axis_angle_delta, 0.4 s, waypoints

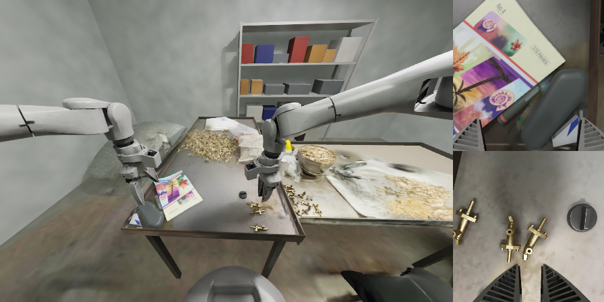R 436 -134 67, 1 0 -100, 97 23 1, 24. L 434 366 121, 0 0 -100, -100 6 0, 110. Base. Camera 49 25 573, 84 0 -54, 0 -100 -1

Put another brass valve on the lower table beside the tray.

right position: -0.4 1.6 -2.3; rotation: -0.32 -0.54 0.78 0.2; gripper: 2.4
left position: 0.0 0.0 0.0; rotation: -0.16 0.56 0.82 0.1; gripper: 11.0
base: 0.0 0.0 0.0
